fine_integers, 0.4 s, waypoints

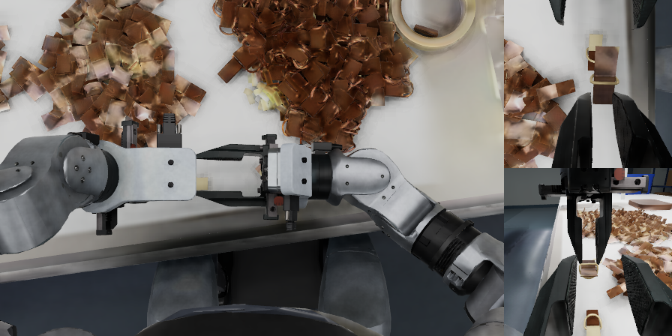R 173 65 97, 3 100 8, 100 -2 -2, 32. L 167 119 76, -1 -28 -96, -100 -1 1, 14. Camera 133 -6 715, 8 3 -100, -1 -100 -3
17348,6467,9689,-11719,-11238,-12556,3189,16732,11937,7619,20805,-20551,2822,1402

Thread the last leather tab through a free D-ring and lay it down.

17535,4885,10357,-11690,-11141,-12608,3320,15718,12783,5016,20977,-20642,2510,0
